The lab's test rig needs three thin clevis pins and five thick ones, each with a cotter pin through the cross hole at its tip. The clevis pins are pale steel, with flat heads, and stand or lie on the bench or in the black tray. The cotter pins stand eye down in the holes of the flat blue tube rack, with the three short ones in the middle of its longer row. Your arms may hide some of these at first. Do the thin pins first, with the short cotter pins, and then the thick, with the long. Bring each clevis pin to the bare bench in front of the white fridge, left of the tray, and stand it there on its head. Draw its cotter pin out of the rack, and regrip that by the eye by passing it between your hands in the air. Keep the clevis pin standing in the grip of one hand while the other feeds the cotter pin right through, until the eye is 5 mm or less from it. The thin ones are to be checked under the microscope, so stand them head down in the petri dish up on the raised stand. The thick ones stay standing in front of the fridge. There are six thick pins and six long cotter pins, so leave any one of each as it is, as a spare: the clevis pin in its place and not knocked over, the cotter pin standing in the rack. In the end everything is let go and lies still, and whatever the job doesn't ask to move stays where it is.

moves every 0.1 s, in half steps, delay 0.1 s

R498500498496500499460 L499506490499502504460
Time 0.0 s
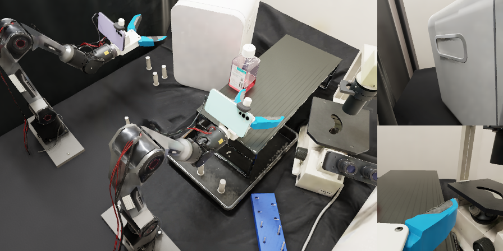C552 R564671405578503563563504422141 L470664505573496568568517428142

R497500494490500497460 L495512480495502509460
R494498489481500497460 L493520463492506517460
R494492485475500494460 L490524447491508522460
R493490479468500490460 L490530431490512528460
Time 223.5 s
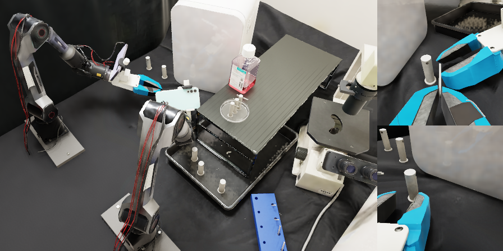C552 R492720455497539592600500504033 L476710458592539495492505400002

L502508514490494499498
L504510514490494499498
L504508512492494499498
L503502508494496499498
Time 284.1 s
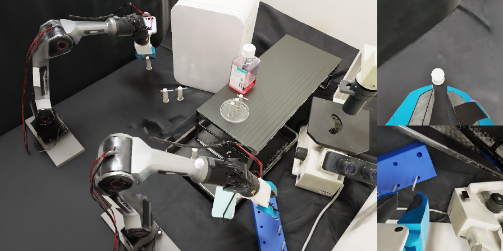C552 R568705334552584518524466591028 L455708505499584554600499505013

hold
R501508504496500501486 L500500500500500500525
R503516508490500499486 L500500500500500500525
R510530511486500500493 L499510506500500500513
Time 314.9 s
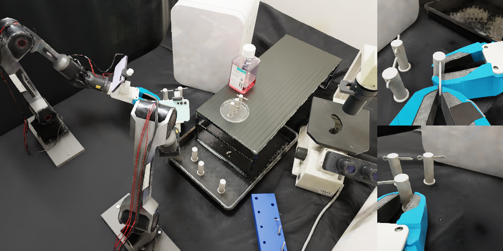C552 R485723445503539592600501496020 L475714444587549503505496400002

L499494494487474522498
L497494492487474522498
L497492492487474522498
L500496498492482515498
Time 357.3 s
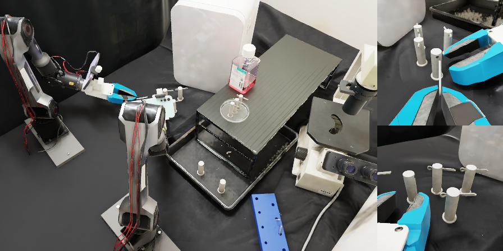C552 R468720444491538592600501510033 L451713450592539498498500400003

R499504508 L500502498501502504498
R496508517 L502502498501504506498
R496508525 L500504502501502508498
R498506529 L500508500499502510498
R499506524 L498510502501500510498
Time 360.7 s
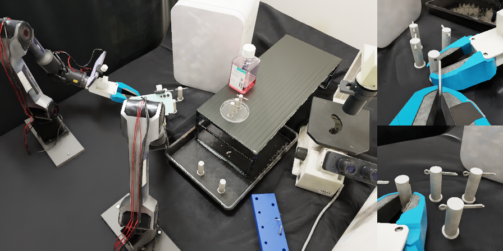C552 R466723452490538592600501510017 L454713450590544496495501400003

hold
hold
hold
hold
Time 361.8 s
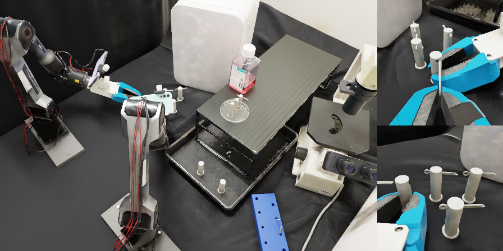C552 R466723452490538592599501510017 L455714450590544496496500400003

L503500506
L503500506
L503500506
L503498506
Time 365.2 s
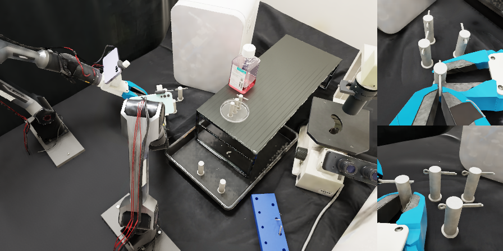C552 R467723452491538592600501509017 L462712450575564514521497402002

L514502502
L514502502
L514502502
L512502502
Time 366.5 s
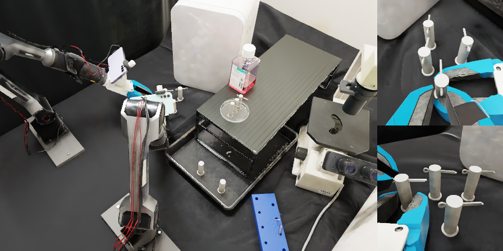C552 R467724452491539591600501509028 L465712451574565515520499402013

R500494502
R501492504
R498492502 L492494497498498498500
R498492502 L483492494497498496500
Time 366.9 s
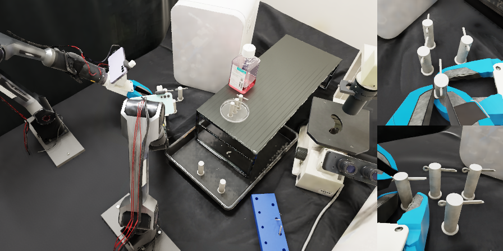C552 R467724451491539591600501509028 L465713451574566515521499402013

R498494502 L467476493503496492500
R500494502 L456464486506496487500
R503488490 L468458486516508486500
R504484475 L484458486525518488500
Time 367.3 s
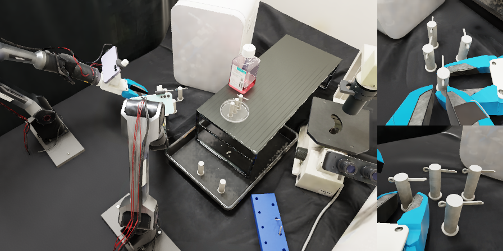C552 R467724451491539592600501509028 L459708451577561519523501403013

R504468457 L498460488535528491500
R509450448 L505458489537532491500
R510446442494500489500 L507458491539532492500
R509456438486500476500 L507458491539532492500
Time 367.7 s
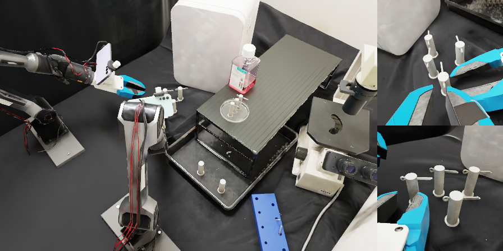C552 R467716443490539592599500511028 L460702451582555518508520402013

R509480434477498465500 L509458491539532492500
R504498431470496460500 L509458491541532492500
R506508428466494460500 L510458488541534492500
R507512426464494463500 L511458490543534492500
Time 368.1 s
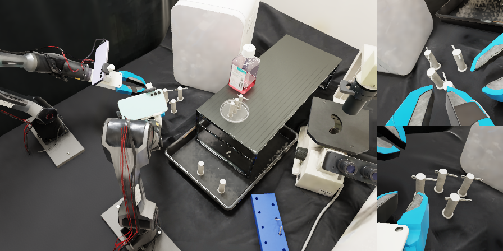C552 R467712433497551586597481515028 L461696451586549515493540409013

R511512426465490465500 L511456492543532490500
R516508427467486464500 L513458492543532490500
R522498432471484464500 L513456494543532490500
R529492433472480464500 L513454494543532490500
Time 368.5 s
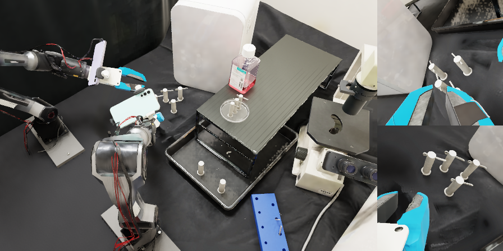C552 R470713420502566575591467527028 L463691450590542510481560422013

R533488435472478462500 L513456494543530490500
R535488434474476461500 L511460492541528490500
R537486436474476463500 L509466493535524491500
R541486435475476465500 L509468493531522489500
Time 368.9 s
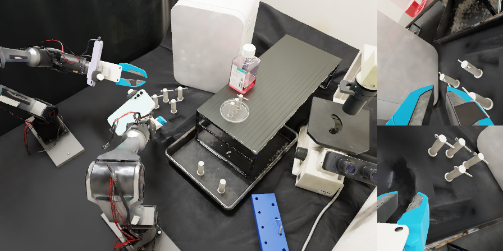C552 R475711409507575566576453545028 L464685450593537506473576440013

R545484437474476463500 L507472493523518491500
R548484439476474463500 L507476493519516491500
R548484440476476463500 L505480495513510494500
R552482442476474461500 L503484495507506495500
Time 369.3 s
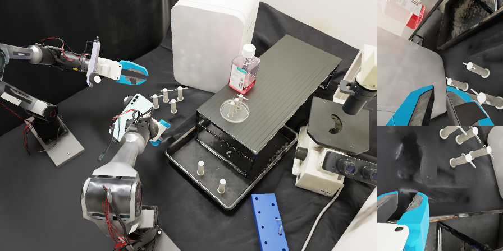C552 R482708400514581557559447561028 L465683450594534502471582451013

R552480442474474461500 L501486496503504495500
R554480444474474461500 L501488494
R554482444472474464500 L503488493
R554482444471476464500 L503488495
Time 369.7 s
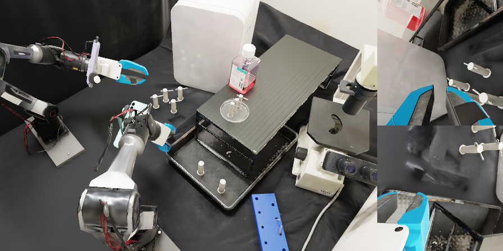C552 R490705391522584549538446575028 L465682450594534502471582451013

R552484444467476464500 L501490496
R552484444467478466500 L502492498
R551486444463478469500
R549488444461478471500
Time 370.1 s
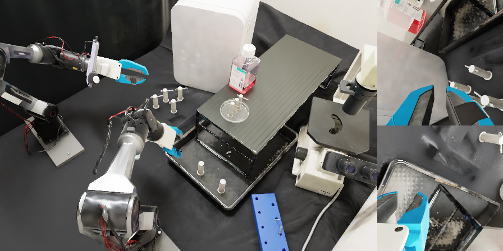C552 R498703383532587538519455587028 L465681449595533501472583452013

R549492446458478474500
R547498449456480476500
R533500463467486483500
R531502465470492486500
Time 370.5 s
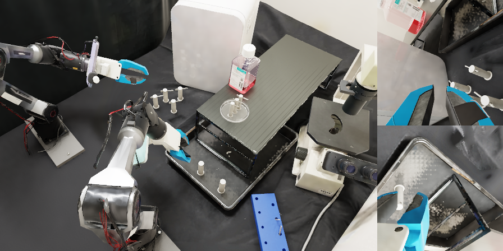C552 R504702377539589525503471596028 L465681449595533501472583452013

R530504469470494488500
R528502472472494488500
R525504474472496490500
R523506476477498493500
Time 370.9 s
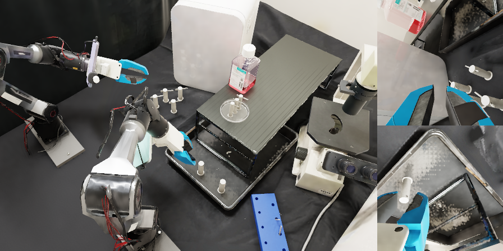C552 R507703374542589516498483599028 L466681449595532501472583452013

R519506479477498493500
R517504481481498495500
R516506484483500496500
R516508486483502496500
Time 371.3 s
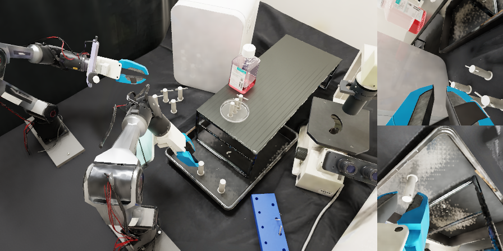C552 R509704373544589510496491600028 L466681449595532501472583452013

R514508486484504498500
R512502486488504498500
R510498486492502497500
R508496487493502497500
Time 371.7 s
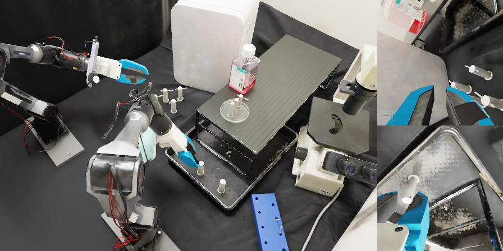C552 R510706373544590506497495600028 L466681449595532501472583452013

R508496487494502499500
R508496487494502499500
R508496487494502499500
R505498489
R503498495
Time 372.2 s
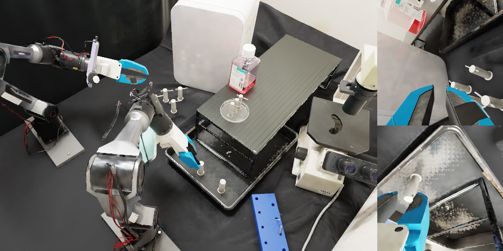C552 R510705372544590504497497600028 L466681449595532501472583452013

hold
hold
hold
hold
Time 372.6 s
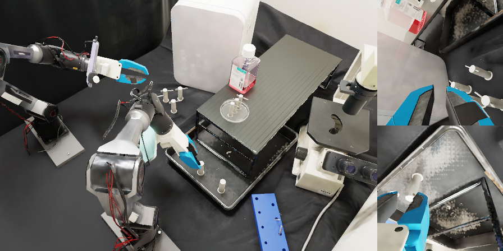C552 R511705371545590503497498600028 L466681449595532501472583452013

R506512499500500500510
R512522498500500500510
R516532500500500500506
R516536500
R512534500
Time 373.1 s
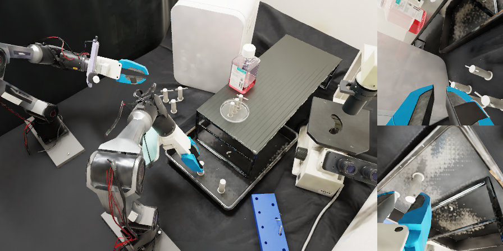C552 R513708371545589502498499600038 L466681449595532501472583452013

R508528501
R506520499
R504520499
R504520499
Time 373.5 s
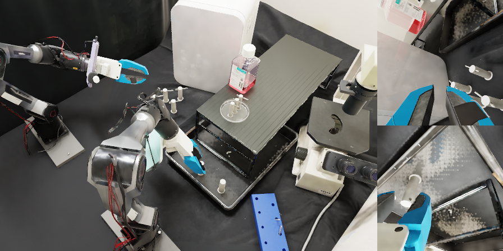C552 R515711371545589502498499600038 L466681449595532501472583452013

R506524499
R506522499
R502516500
R500512500
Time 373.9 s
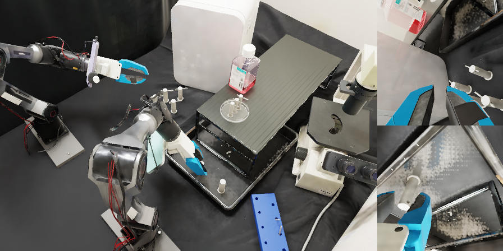C552 R516714371545589502497499600038 L466681449595532501472583452013

R498508500
R498508498
R496508499
R498508498
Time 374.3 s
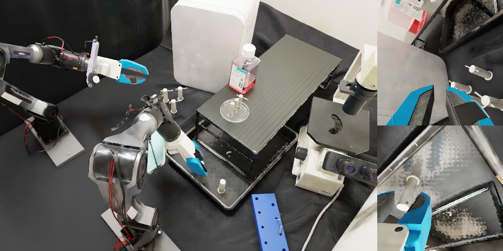C552 R516714371545589502497499600038 L466681449595532501472583452013

R498506498
hold
hold
hold
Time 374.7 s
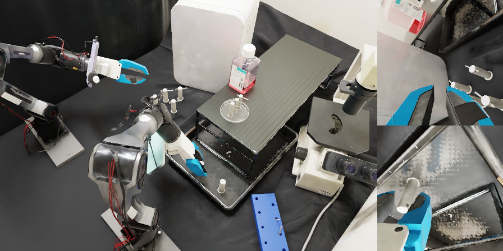C552 R516715371545590502498499600038 L466681449595532501472583452013

hold
R500500500500500500461
R500500500500500500461
R500500500500500500476
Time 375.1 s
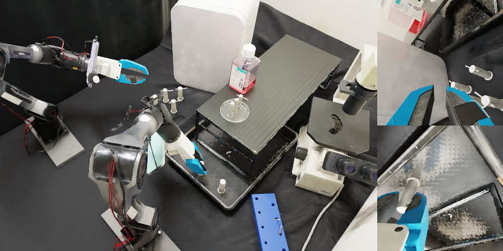C552 R516715371545590502498499600018 L466681449595532501472583452013

R500500500500500500483
R500500500500500500483
R500500500500500500483
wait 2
R497486505500498500490
R495472507500496498490
R485454524502488498490
R476438542504480499490
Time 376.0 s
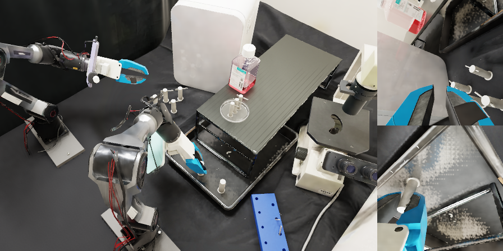C552 R515713371545589502496500600018 L466681449595532501472583452013

R466434561508474499490
R460438571508470501490
R459444567508472501490
R457450569506470501490
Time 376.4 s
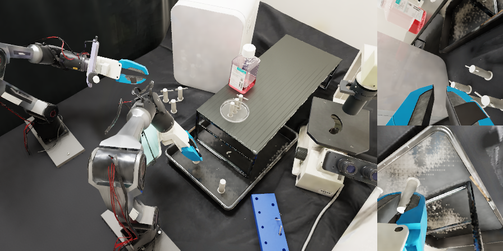C552 R510705381544589511481497598018 L466681449595532501472583452013

R456454571506470499490
R452456576504470499490
R465468554504478499490
R464476556502478500490
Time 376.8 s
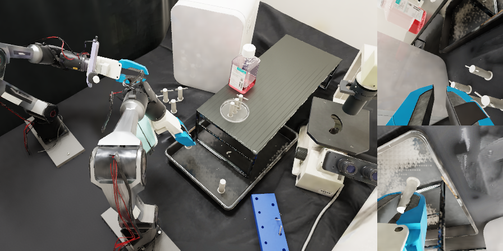C552 R503700393542588520466495594018 L466681449595532501472583452013

R459480563500476500490
R452478576500472500490
R447484582502470500490
R445490583500470500490
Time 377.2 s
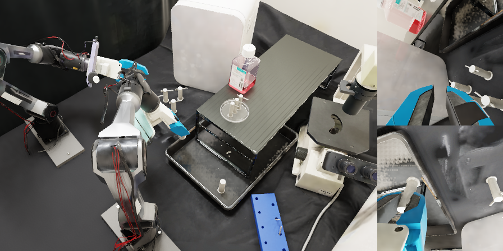C552 R498699402540589524454496589018 L466681449595532501472583452013

R452494572500474500490
R452500574500474500490
R449504578502474502490
R457500567502478502490
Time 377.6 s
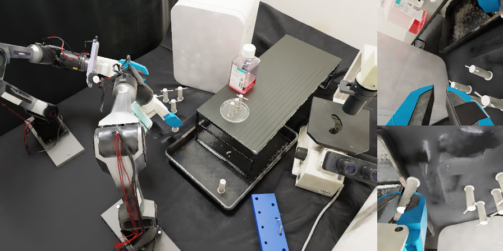C552 R492701411537589525445500583018 L466681449595532501472583452013

R453504569504478501490
R452508574504476501490
R450514576504476501490
R450514576504476501490
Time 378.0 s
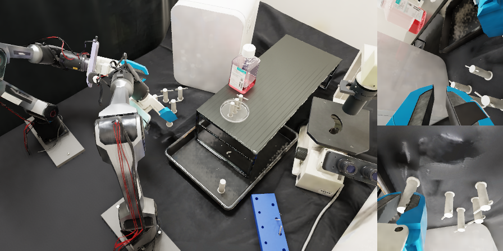C552 R485706422534590528434501576018 L466681449595532501472583452013

R463504554504484501490
R467502549504486501490
R468502547506488501490
R472498542506488501490
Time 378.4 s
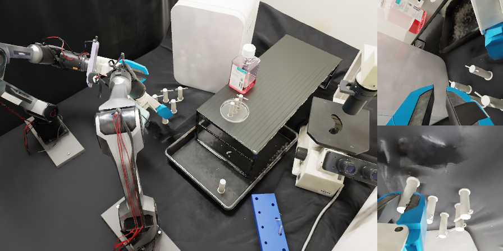C552 R481710428532590529429502571018 L466681449595532501472583452013

R473500538507490503490
R477498536506490501490
R479496535506492501490
R482492529506492501490
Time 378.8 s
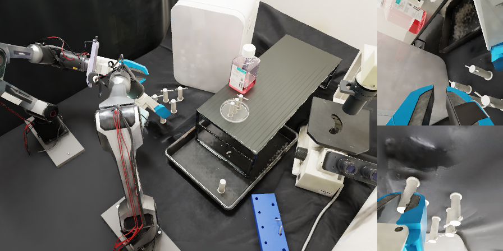C552 R479714431531590530427502569018 L466681449595532501472583452013

R484490527508494501490
R486490526508494501490
R486494526508494501490
R489494522506494501490
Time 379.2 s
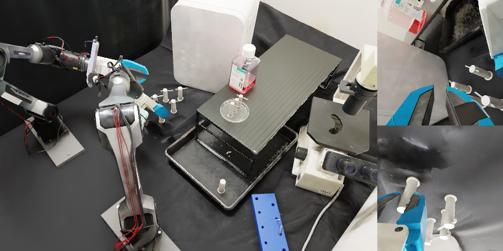C552 R477715433530590531426501567018 L466681449595532501472583452013

R490494518506496501490
R492496515504496501490
R492496513
R492496511
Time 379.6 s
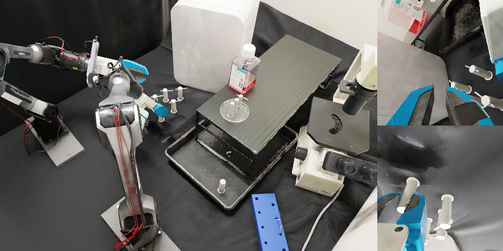C552 R477715434530590533425501566018 L466681449595532501472583452013

R491496509
R491496509
R491496509
R491496509
R493496507
R495496507
R497496505
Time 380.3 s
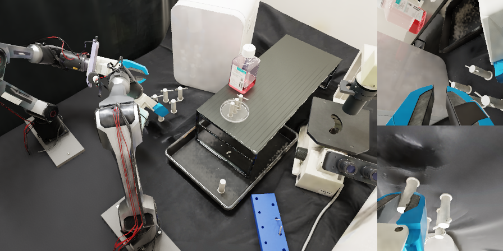C552 R477715435529590534425500566018 L466681449595532501472583452013

R496496503
R496496503
R496496503
R498496502
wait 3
R500498502502500500514
R500498500502500500514
R500498500502502500511
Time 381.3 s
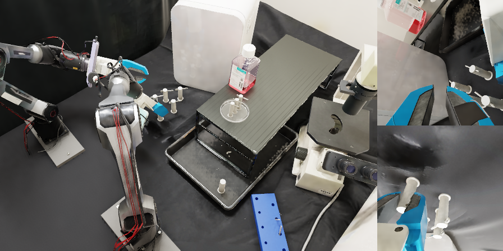C552 R476715436529589534424499565029 L466681449595532501472583452013

hold
R504500497
R506500497
R501488490
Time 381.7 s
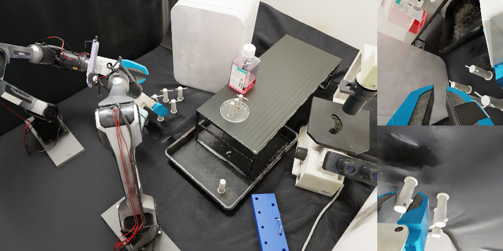C552 R476715436529589535424499565030 L466681449595532501472583452013

R496476484498500498500
R491452477
R488434473
R508438460496506501500
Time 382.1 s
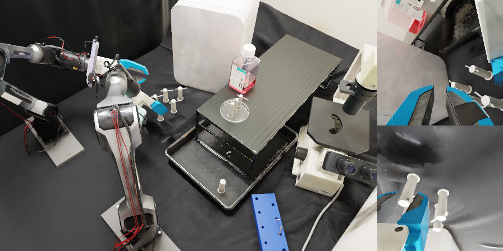C552 R475709434530589535424499565030 L466681449595532501472583452013

R528450445496512503500
R538470440494514503500
R553488432494516503500
R560500427492520503500
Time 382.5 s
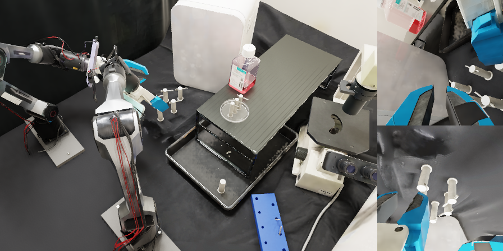C552 R479700428531589535428498570030 L466681449595532501472583452014

R564504424492522503500
R545506445494516503500
R544508443496518503500
R550508438499520504500
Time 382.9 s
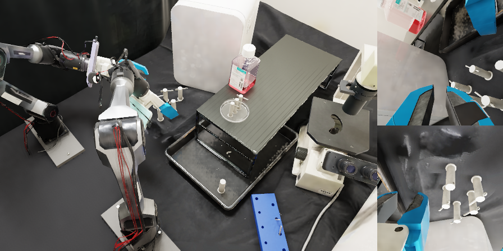C552 R488699418533589530435499576030 L466681449595532501472583452014

R560508429499526504500
R543508449499518504500
R541508452501518504500
R547508445501520504500
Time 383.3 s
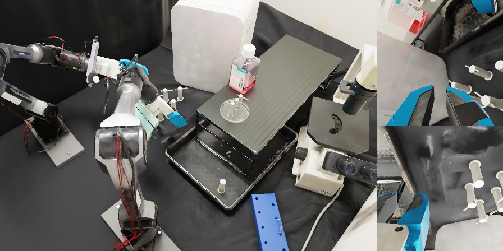C552 R497699409536590526443498582030 L466681449595532501472583452014

R555508435503526504500
R539508452501520504500
R539508452503520504500
R547506447505520503500
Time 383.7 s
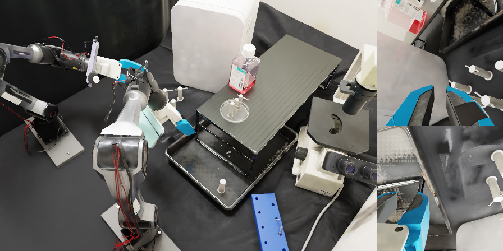C552 R505699401538589524453496588030 L466681449595532501472583452014

R555508433505524503500
R539508450503518504500
R537508450505520503500
R543506445507522503500
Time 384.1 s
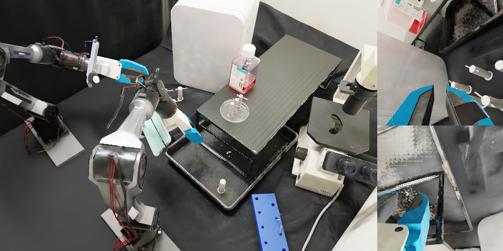C552 R513698392540589522463494593030 L466681449595532501472583452014

R551506434508526503500
R535508450505520503500
R535508450506520501500
R541508446508522501500
